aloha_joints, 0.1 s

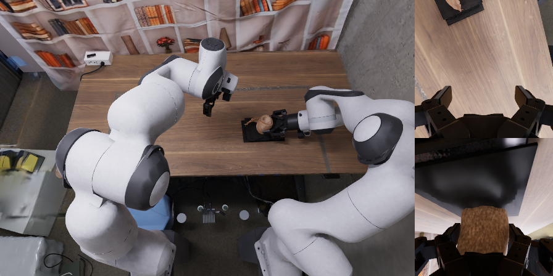R joints -55 37 35 -126 50 130 -8, 516 -258 68, 17 83 -53, -98 22 2, 64. L joints -18 11 -9 -116 2 125 39, 526 -5 235, -1 0 -100, -93 36 1, 85. Camera -24 15 1090, 43 0 -90, -2 -100 -2
[-0.309, 0.184, -0.154, -2.016, 0.031, 2.190, 0.686, 1.00, -0.967, 0.647, 0.612, -2.194, 0.874, 2.269, -0.132, 0.75]

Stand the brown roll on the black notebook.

[-0.308, 0.191, -0.152, -2.010, 0.032, 2.194, 0.685, 1.00, -0.946, 0.708, 0.600, -2.151, 0.853, 2.290, -0.147, 0.29]
